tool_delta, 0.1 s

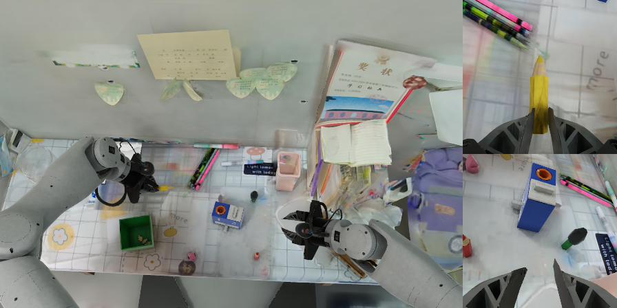R 134 1088 275, -63 70 33, 16 -30 94, 29. L -238 1163 407, 43 90 -2, 6 -5 -100, 15. Camera 1227, -1 91 41, 100 1 0

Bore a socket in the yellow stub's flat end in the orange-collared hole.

R515503507501503495501 L510504495498503502485
